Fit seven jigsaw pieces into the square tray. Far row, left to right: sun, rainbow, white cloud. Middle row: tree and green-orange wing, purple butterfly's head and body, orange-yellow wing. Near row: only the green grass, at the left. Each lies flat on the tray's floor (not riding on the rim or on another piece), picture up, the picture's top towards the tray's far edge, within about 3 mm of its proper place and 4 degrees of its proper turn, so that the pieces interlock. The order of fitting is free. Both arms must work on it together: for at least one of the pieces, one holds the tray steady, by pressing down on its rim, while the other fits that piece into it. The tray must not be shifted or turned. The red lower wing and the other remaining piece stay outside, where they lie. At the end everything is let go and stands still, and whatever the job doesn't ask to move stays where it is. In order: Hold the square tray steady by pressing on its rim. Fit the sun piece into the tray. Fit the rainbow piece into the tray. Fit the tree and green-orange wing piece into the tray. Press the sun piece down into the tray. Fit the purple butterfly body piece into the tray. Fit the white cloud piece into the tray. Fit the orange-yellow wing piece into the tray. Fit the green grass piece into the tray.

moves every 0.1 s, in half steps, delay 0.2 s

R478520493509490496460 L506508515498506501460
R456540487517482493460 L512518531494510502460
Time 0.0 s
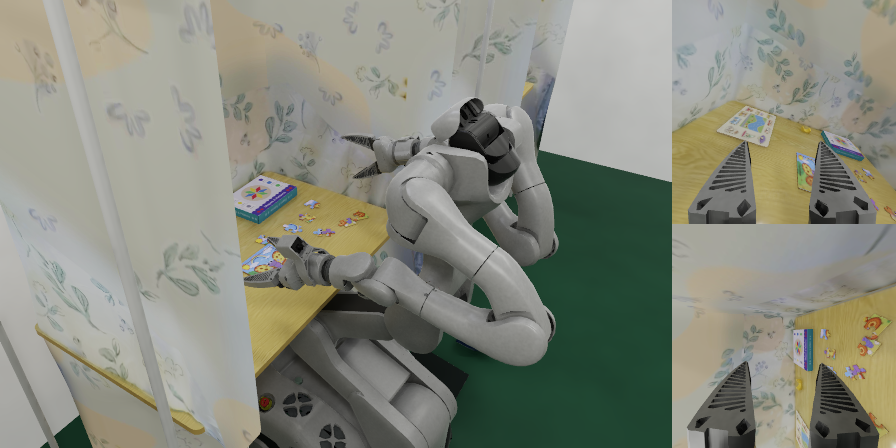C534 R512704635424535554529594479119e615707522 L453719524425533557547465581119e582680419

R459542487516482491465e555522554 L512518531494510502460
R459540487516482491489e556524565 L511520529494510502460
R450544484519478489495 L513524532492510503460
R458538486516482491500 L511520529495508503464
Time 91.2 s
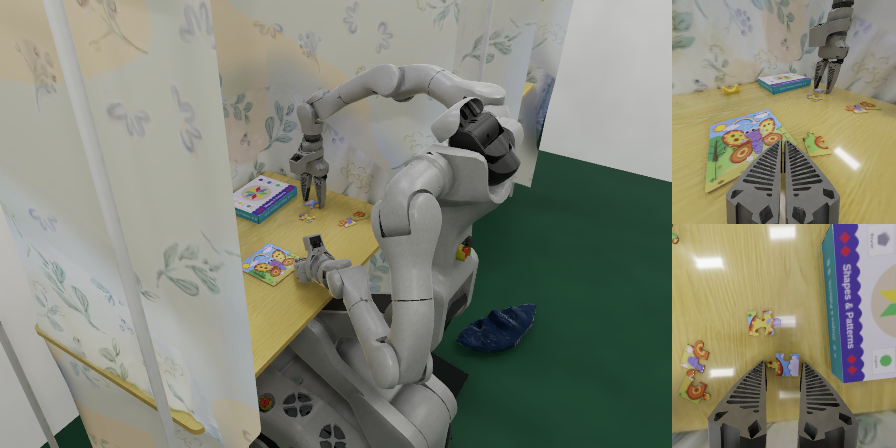C534 R482768668499600500423499563063e551647631 L475766583465549580591500540004e526711434

hold
hold
R499502498500500500486
R499502498500500500486
R497502500501500502493
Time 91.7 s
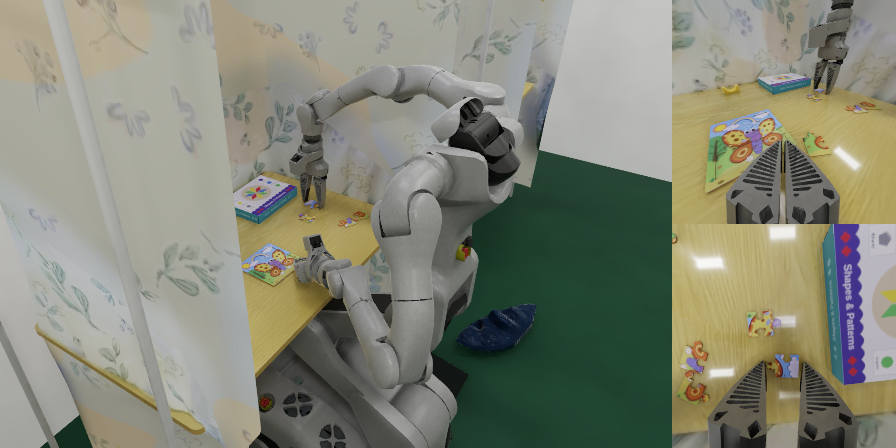C534 R482768668499600500423500563059e551648631 L475766583465549580591500540004e526711434

R500498500
hold
Re499506498
R500480500e502486503
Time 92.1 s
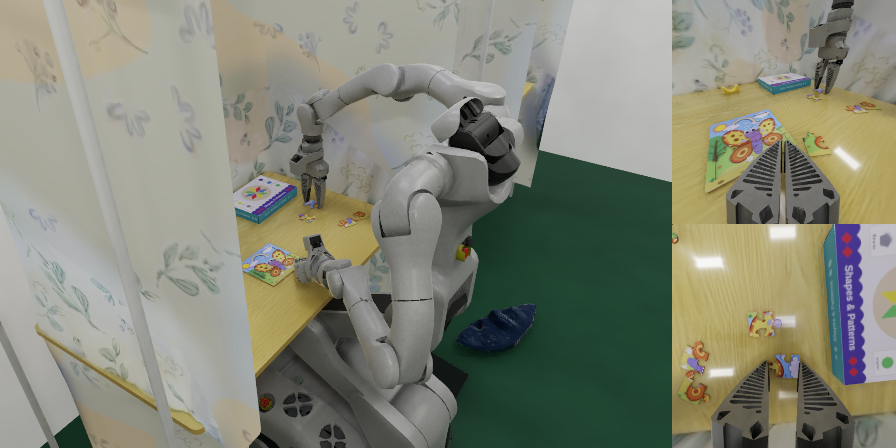C534 R482768668499600500423499563052e552646631 L475766583465549580591500540004e526711434

R504460502
R499464506
R497482507
R502496503
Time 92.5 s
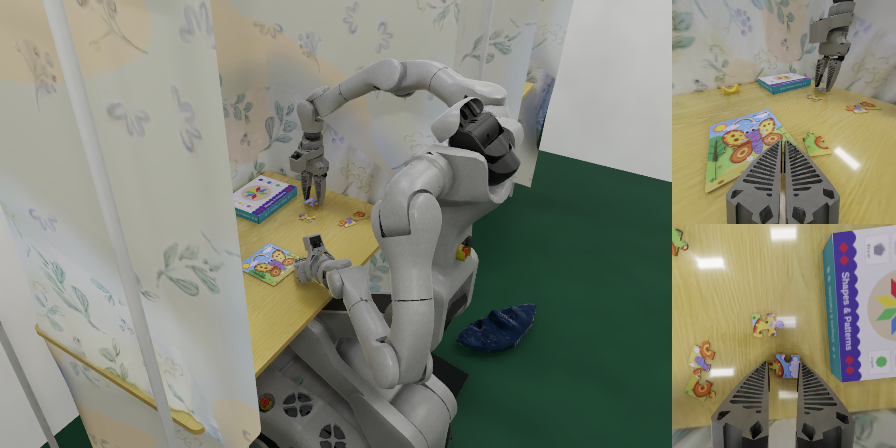C534 R482765667499600500422499563052e552644631 L475766583465549580591500540004e526711434

R502496503
R502496503
R501496504
R501496504
hold
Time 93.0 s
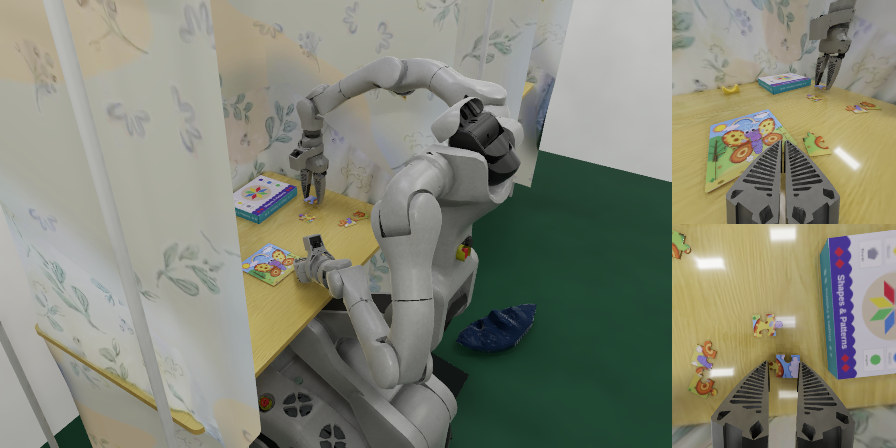C534 R482764667499600500422499563052e552643631 L475766583465549580591500540004e526711434

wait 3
R486500483e491504494
R447504439501498502500e469506478
R406508375e444510456
R389514316498492501500e425512436
R397516279498490501500e422514421
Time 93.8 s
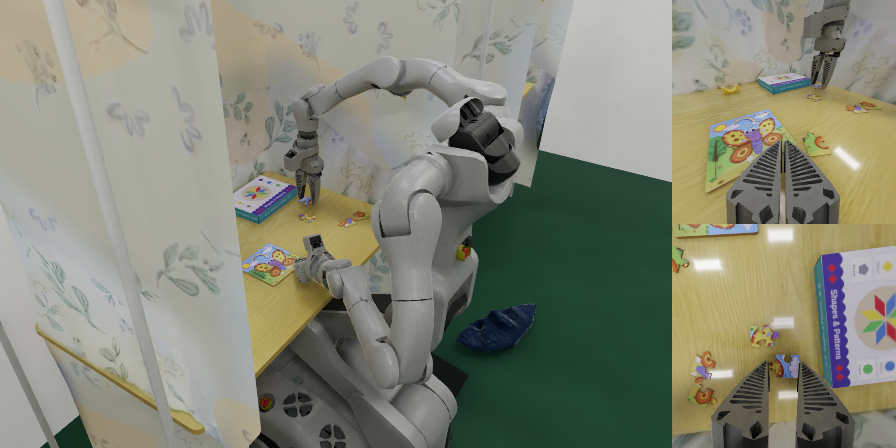C534 R475762661498600501423498564052e548643628 L475766583465549580591500540004e526711434

R417514262499490498500e426514413
R452510277501490494500e436516413
R476508311501490494500e451514424
R495508379500492497500e472508451
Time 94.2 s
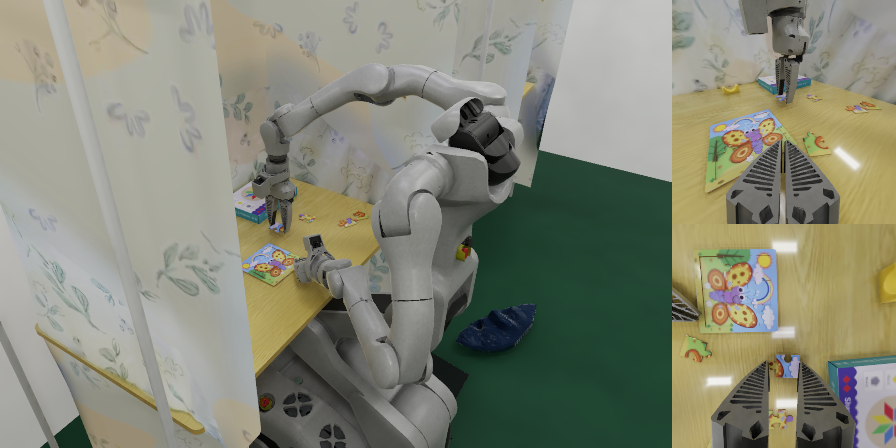C534 R455763619497600500420498560052e535645615 L475766583465549580591500540004e526711434

R501506446e488504479
R503504483
R499502491
R497502492
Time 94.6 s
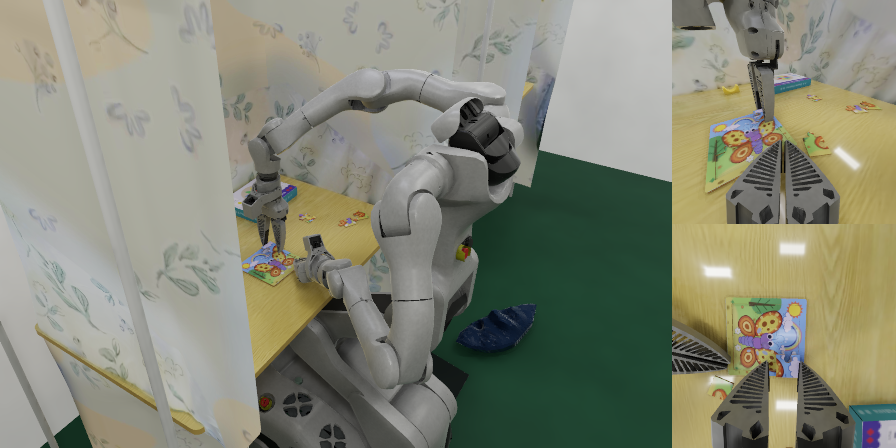C534 R454764599499600500418499557052e529646606 L475766583465549580591500540004e526711434

R497502492
R497502492
R498502494
hold
hold
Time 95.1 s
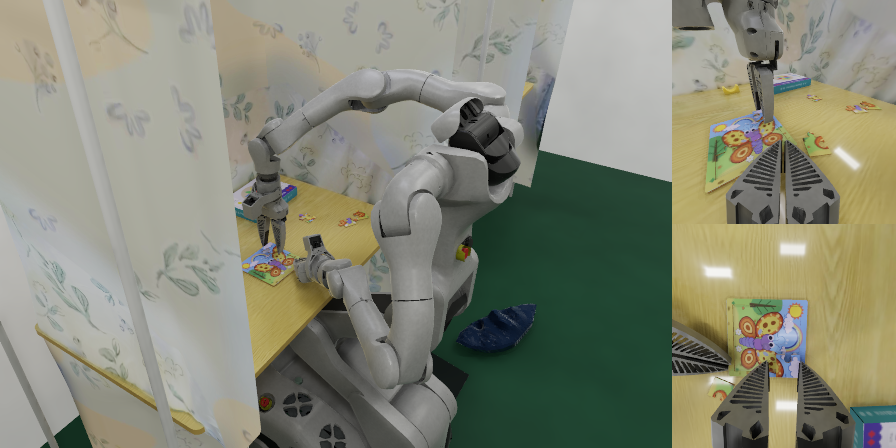C534 R454764598499600500418499557052e529646606 L475766583465549580591500540004e526711434

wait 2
R498504501
R498508501
R499510498500502500500
R500510500
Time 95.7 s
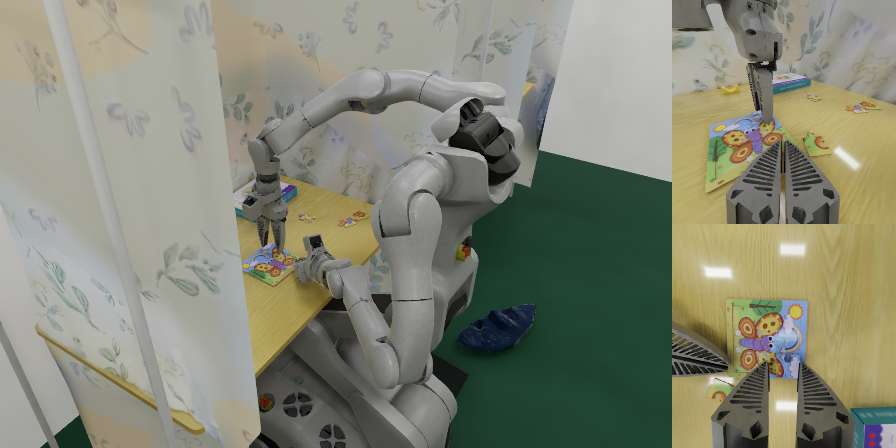C534 R453765598499600500418499557052e529647606 L475766583465549580591500540004e526711434

R502508499
R502506499
hold
hold
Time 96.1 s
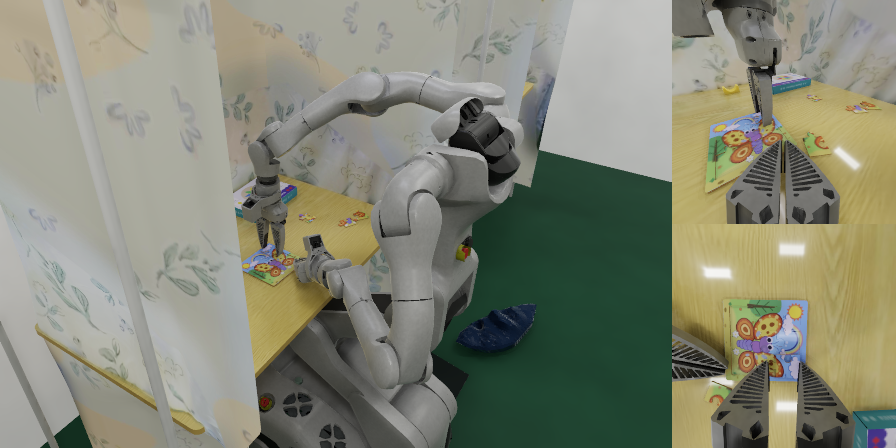C534 R453767598498600500418499558052e529648605 L475766583465549580591500540004e526711434

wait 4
R503500500
hold
hold
hold
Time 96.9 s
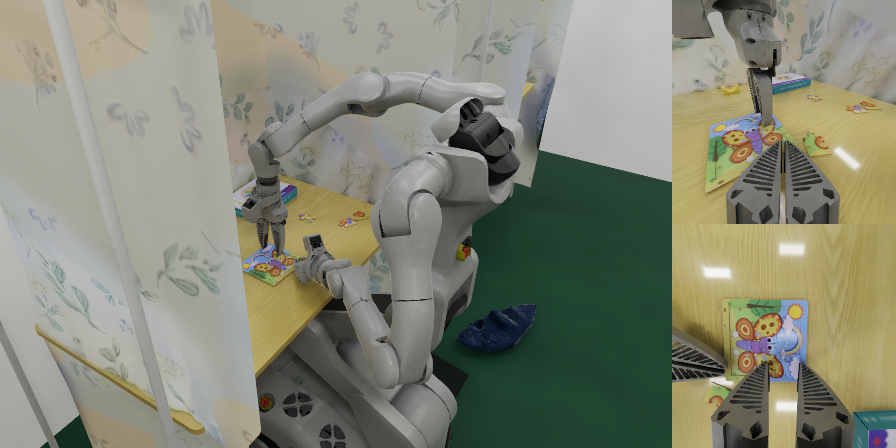C534 R453767597498600500418499558052e529648605 L475766583465549580591500540004e526711434

hold
hold
hold
hold
hold
R498498501
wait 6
R500500500500500500513
R500500500500500500513
R500500500500500500508
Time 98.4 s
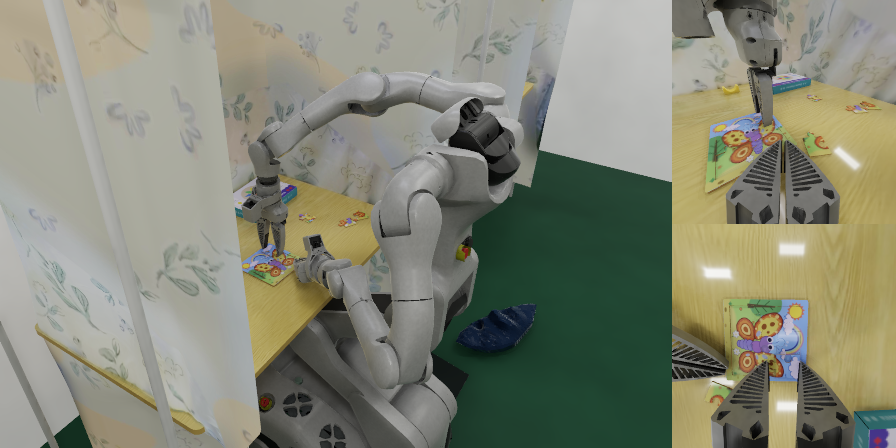C534 R453767598499600500419499558054e529648605 L475766583465549580591500540004e526711434

hold
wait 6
R500486500
R500472500
R500468500499500498486
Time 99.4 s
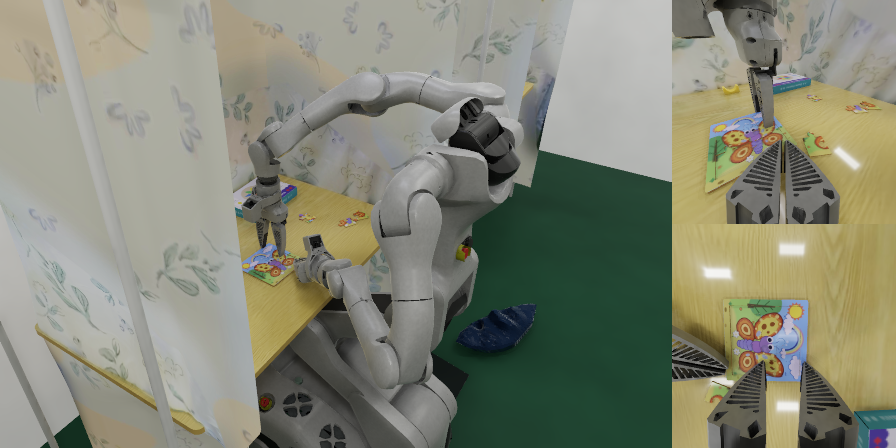C534 R453766598499600500418499558064e529648605 L475766583465549580591500540004e526711434

R502468499499502498486
R498480501500502500494
R500492497
hold
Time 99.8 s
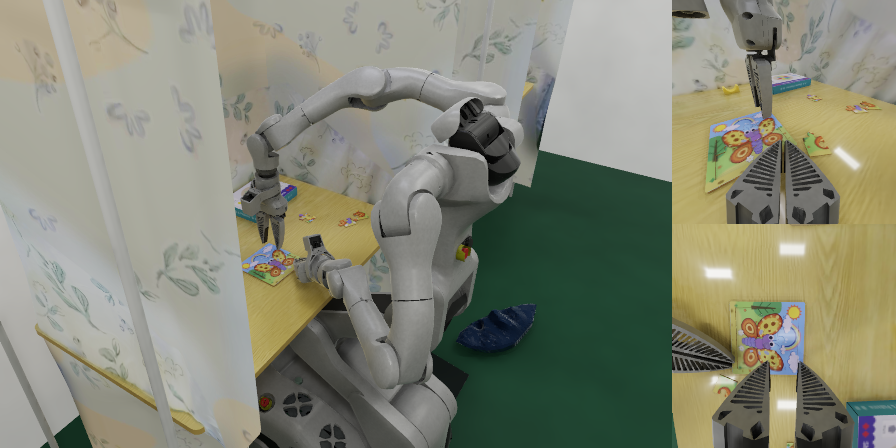C534 R453761598499600500419499558048e529644606 L475766583465549580591500540004e526711434

hold
hold
hold
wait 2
R498502501e501500502
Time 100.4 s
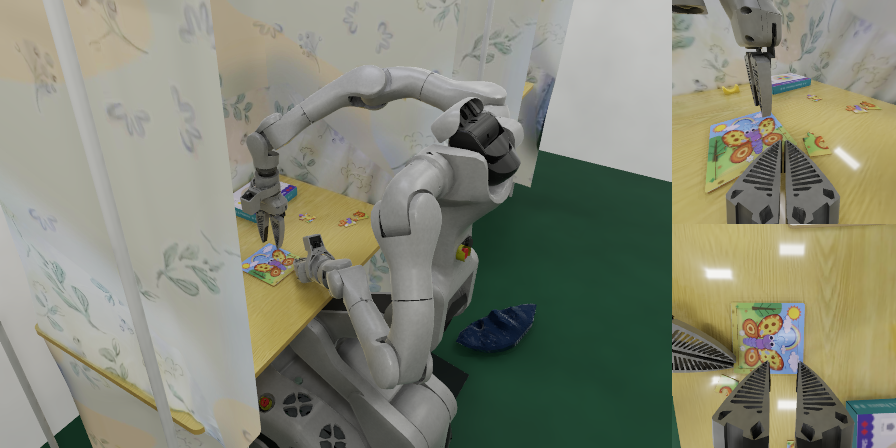C534 R453760598499600500419500558049e529644606 L475766583465549580591500540004e526711434

R492502506500506503500e502500503
R488504514497514507500e504502509
R484506526497522510500e508504514
R481506536497530510500e508506514
R480508541495536511500e508508514
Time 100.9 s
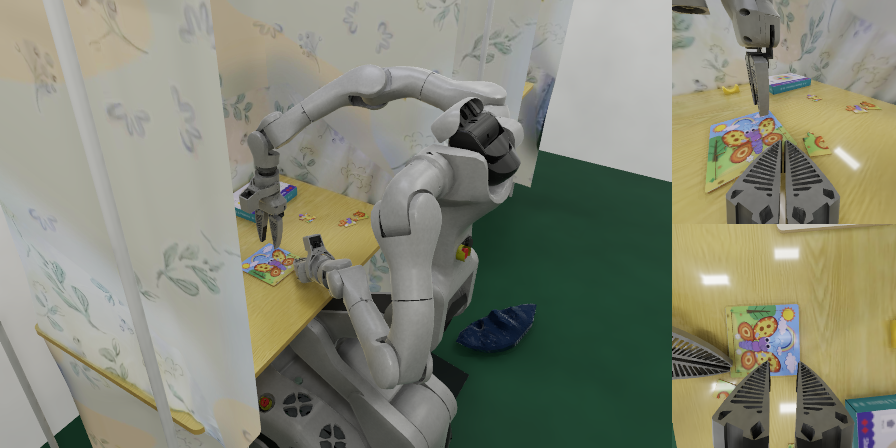C534 R451760599496600499423498564049e530644607 L475766583465549580591500540004e526711434

R482510554495542511500e510508517
R488512570497546510500e512510521
R495510580499550508500e514512520
R505512587500552507500e516512523
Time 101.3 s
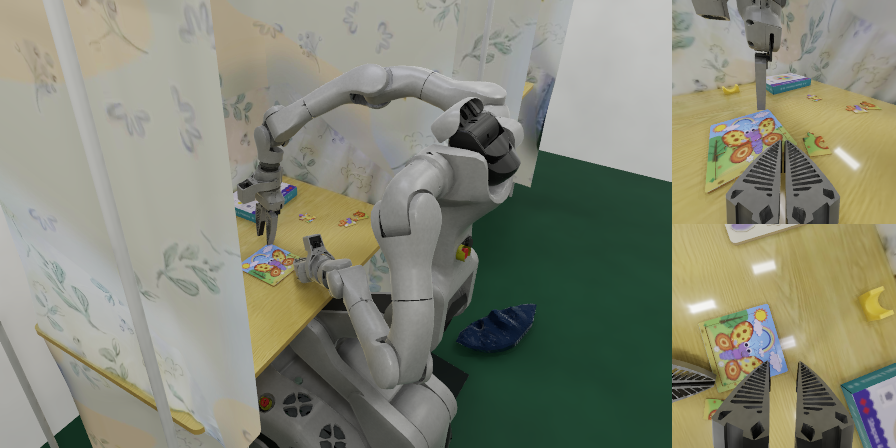C534 R447761607487599497443495582049e532644610 L475766583465549580591500540004e526711434

R518512590501554504500e517512524
R529514590500554500500e518514522
R541514589499554498500e518514522
R549514583499554496500e520512525
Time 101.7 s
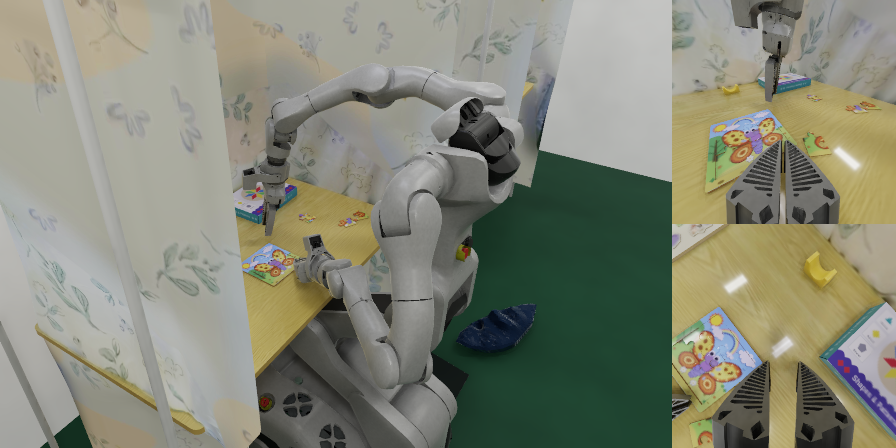C534 R447762622482598501478495597049e535646615 L475766583465549580591500540004e526711434

R560512578498552494500e522512524
R563510568499548491500e522512524
R567510556496544491500e519512521
R565508547497540490500e519512521
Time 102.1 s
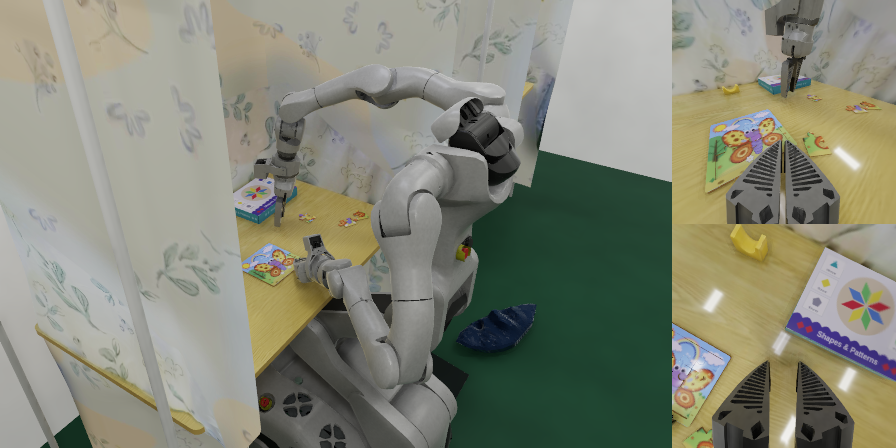C534 R457764637486599505516497599049e538648619 L475766583465549580591500540004e526711434

R565506540495536489500e521512519
R559504532495530489500e519510516
R555504525496526491500e519508516
R544502518497522492500e519508516
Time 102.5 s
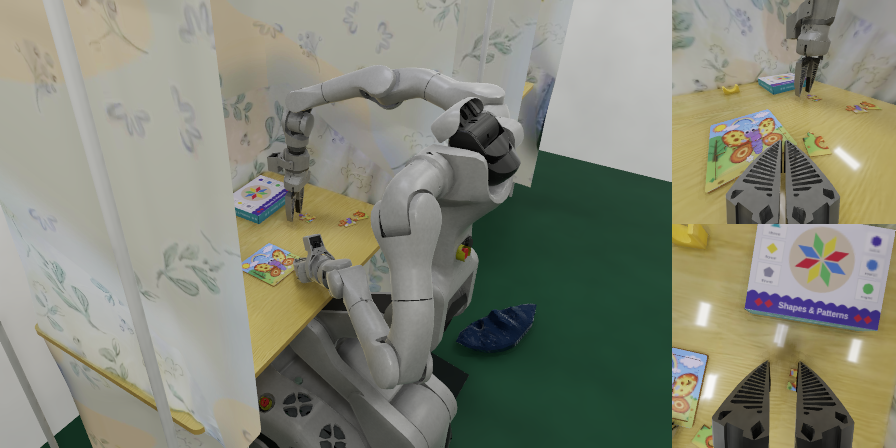C534 R469764644494600504542499591049e542650622 L475766583465549580591500540004e526711434

R538502512495516493500e514508512
R527502508497512495500e509506506
R520504508499508496500e506504505
R511506505e504504502
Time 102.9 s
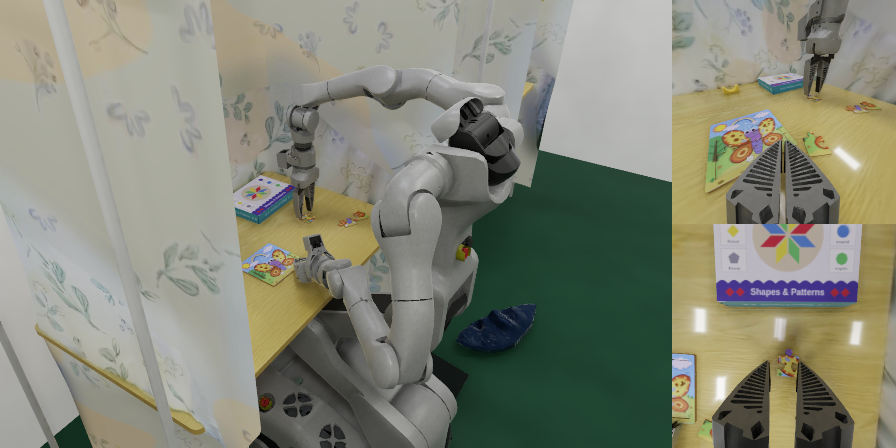C534 R476763647499600501554500584049e544651625 L475766583465549580591500540004e526711434

R508506504
R504504499
R503504500
R502502506
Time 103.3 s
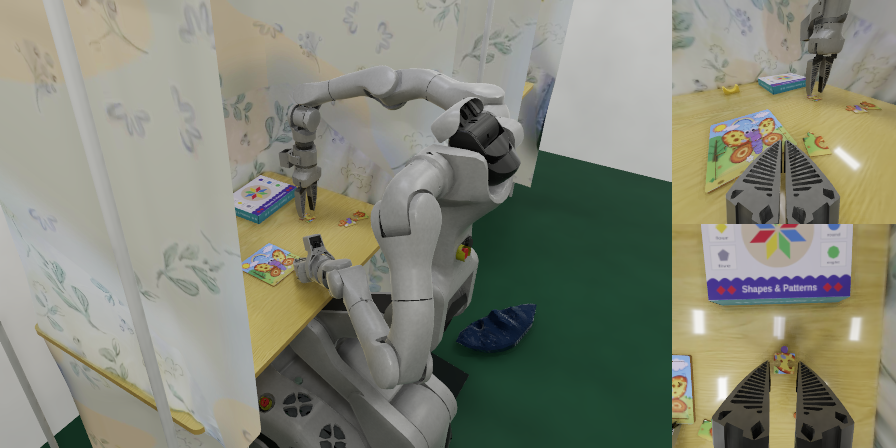C534 R478764647500600501556499583049e545651625 L475766583465549580591500540004e526711434

R503504505
R506504501
R503504500
hold
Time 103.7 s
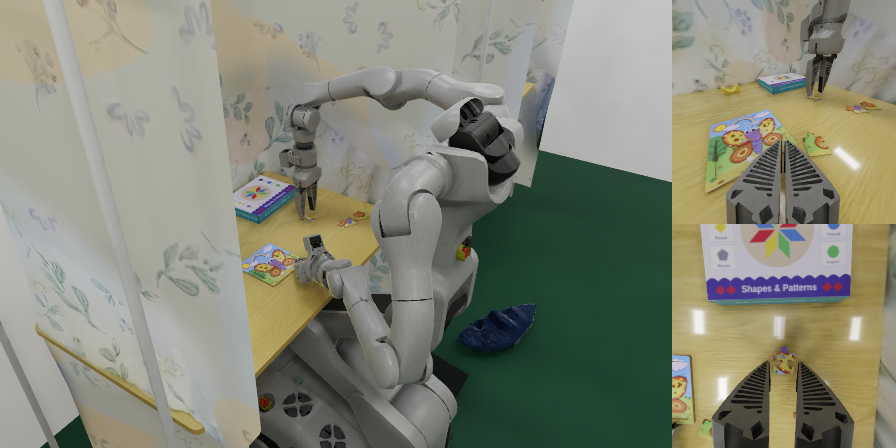C534 R478764647500600501556499583049e545652625 L475766583465549580591500540004e526711434

R500500503
hold
hold
hold
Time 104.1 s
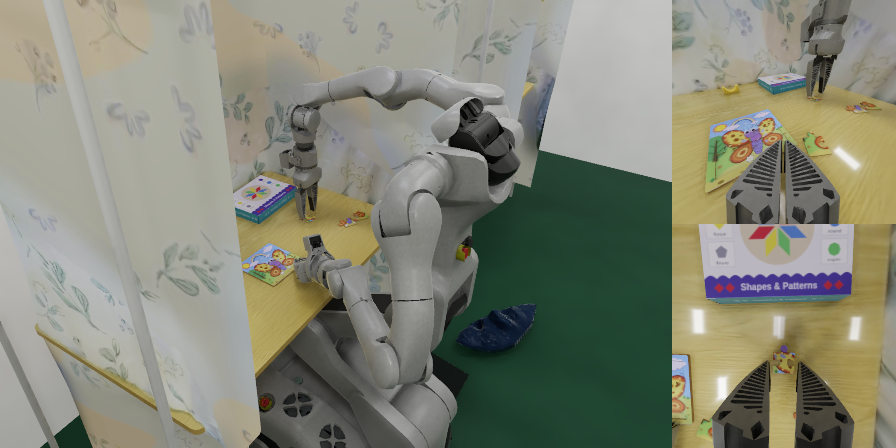C534 R479764647501600501556499583049e545652625 L475766583465549580591500540004e526711434

hold
R500508503e500504500
R501526502e499518496
R499532498e497524492
R501522494e499516496
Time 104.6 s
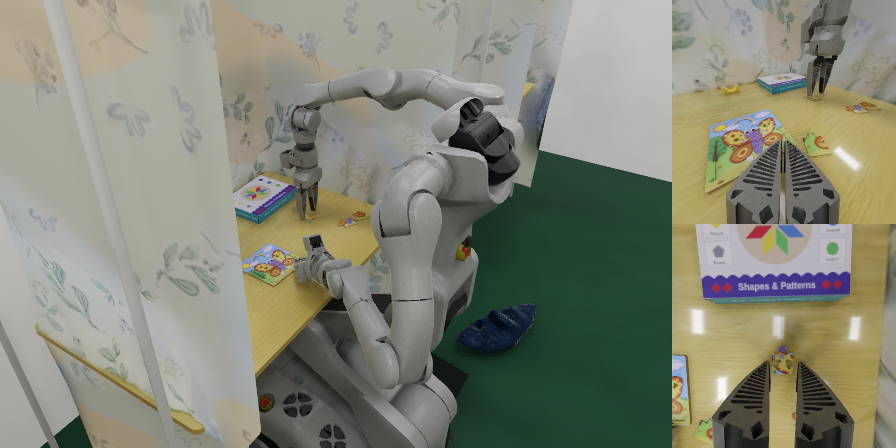C534 R479765648500600501556499583049e545652625 L475766583465549580591500540004e526711434

R501508494
R501502494
R502502496
R502502496
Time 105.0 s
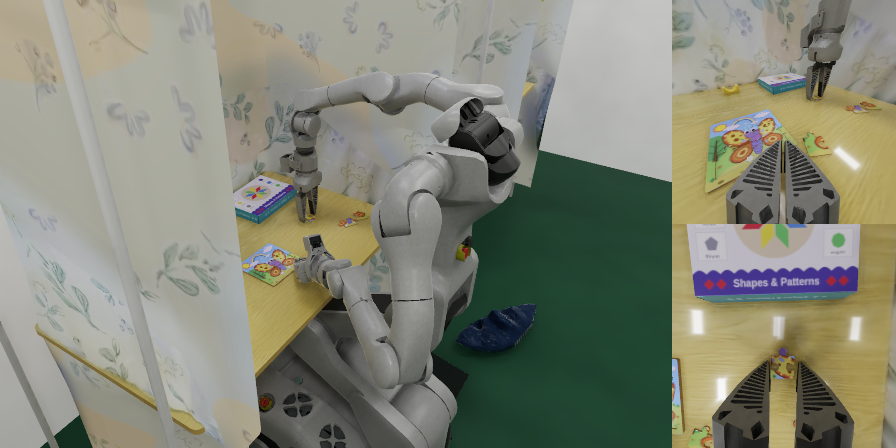C534 R479768648500600501556499583049e544655624 L475766583465549580591500540004e526711434

R502502496
R502502496
R502502496
R502502496
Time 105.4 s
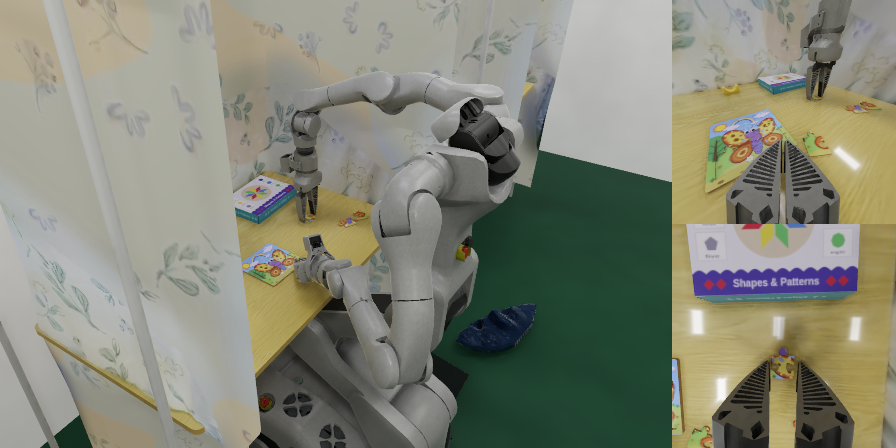C534 R479768648500600501556499583049e544654624 L475766583465549580591500540004e526711434

R502502496
R502502496
R502502496
R502502496
R502502496
R502502496500500500485
R502502496500500500485
R504502502500498500493
R505502504
R504502502
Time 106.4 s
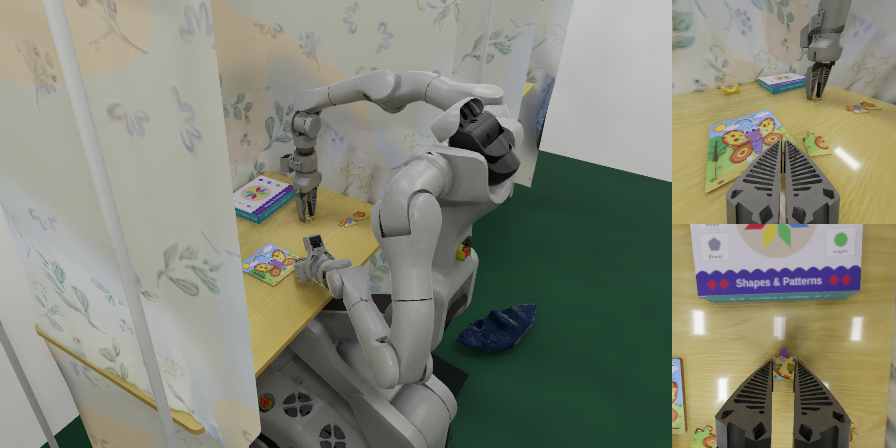C534 R478768647499600501556500583038e545654625 L475766583465549580591500540004e526711434

R504502502e497508495
R504482502500500497507
R507464495
R498470497e504474509
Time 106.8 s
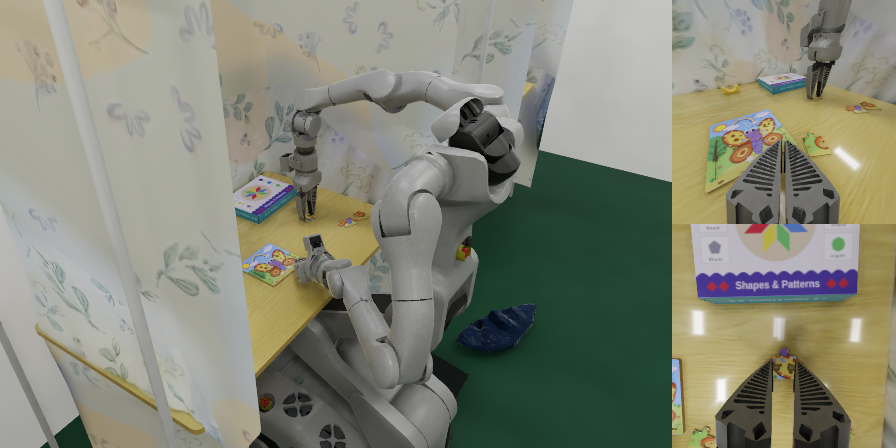C534 R479768648500600502556499583038e545653625 L475766583465549580591500540004e526711434

R494484499
R493494497
R492496496
R495496496
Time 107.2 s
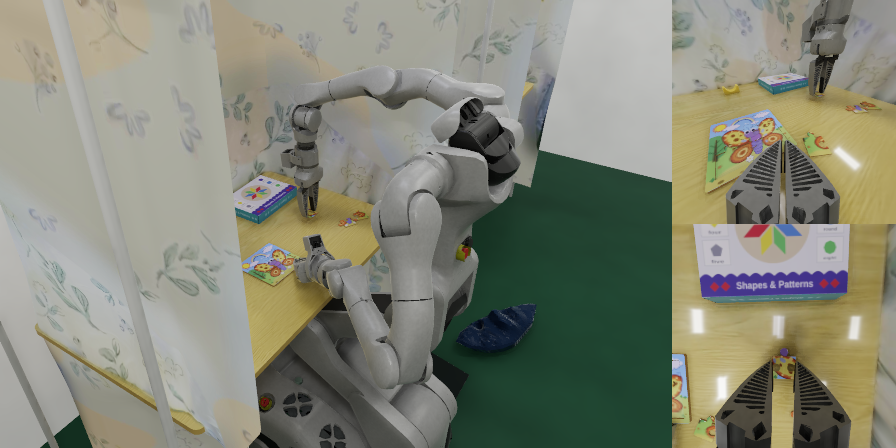C534 R480764648501600501556499583038e545651625 L475766583465549580591500540004e526711434

R497498495
R498498497
hold
hold
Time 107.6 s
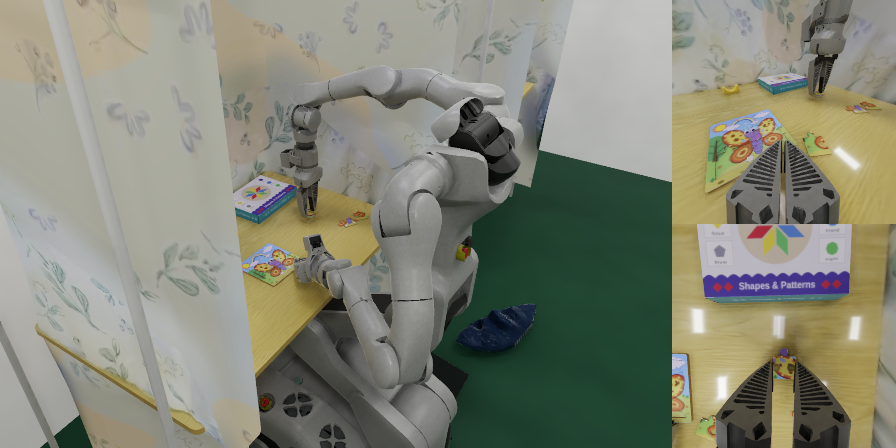C534 R479764648501600501556499583038e545651625 L475766583465549580591500540004e526711434

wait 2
R497500500501498502500e502496503
R489502498502494503500e500494500
R483504497504488502500e493492493
R470504489505482504500e486492488
R456502480507474507500e484488487
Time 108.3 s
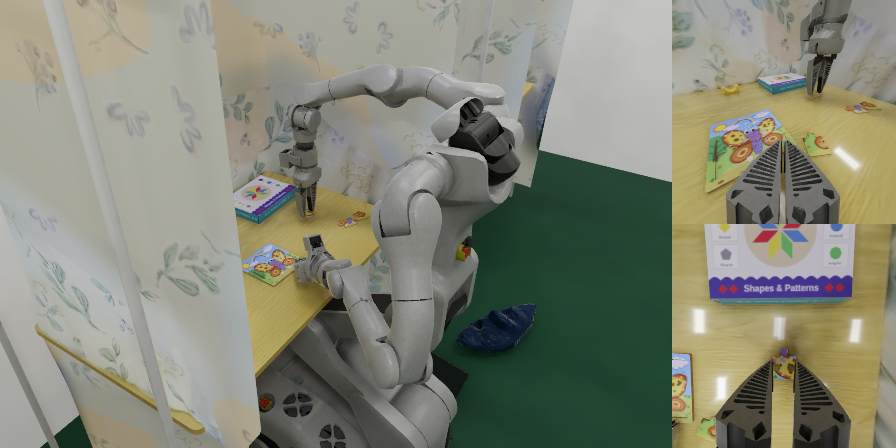C534 R478764647499600502554499584038e545650625 L475766583465549580591500540004e526711434

R449502470507468507500e485486486
R441500458506462508500e480484482
R437500449509456509500e479482481
R438500441507450507500e481480479
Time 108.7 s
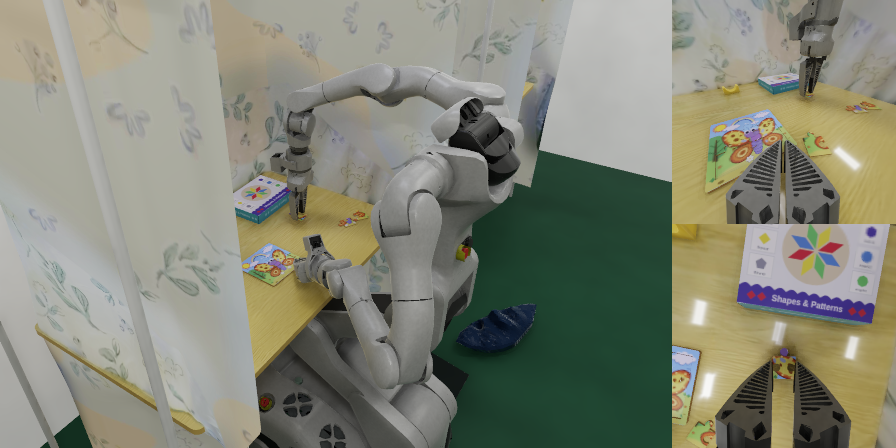C534 R469764644494600506537497593038e542648622 L475766583465549580591500540004e526711434

R438498424503446508500e478480476
R445498416503442505500e478480476
R454496405502438503500e479480473
R464496393500436500500e479480473
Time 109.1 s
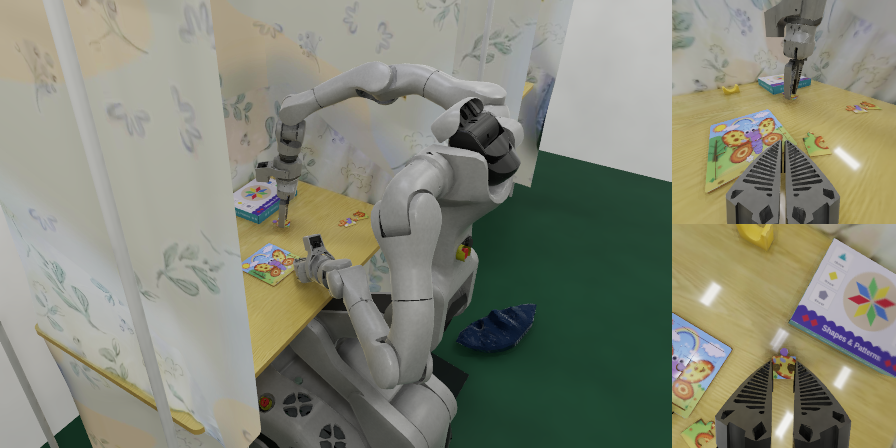C534 R457764632487599507502493600038e537644618 L475766583465549580591500540004e526711434

R480498392500436497500e479480471
R495500396501438494500e480480472
R508500401500440490500e483482473
R521502412502444489500e484486474
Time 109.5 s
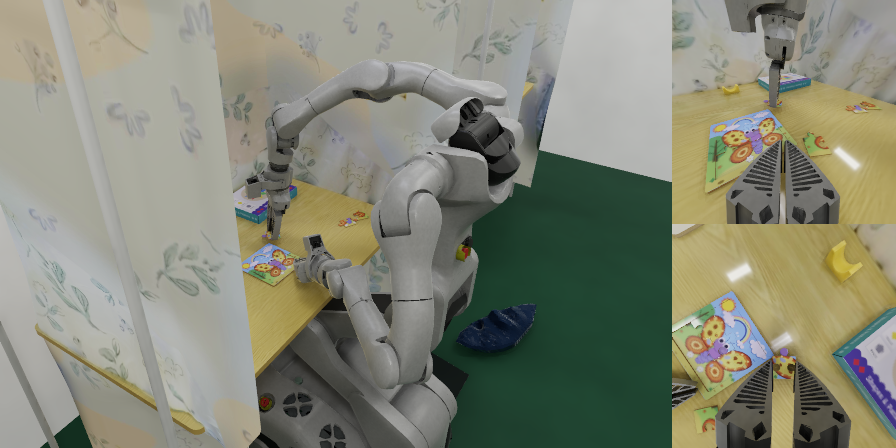C534 R452764613486599502459492591038e533641613 L475766583465549580591500540004e526711434

R527502424502450489500e488486479
R531502436502456489500e489488481
R527500451502464489500e490490483
R522500462501474492500e494492487
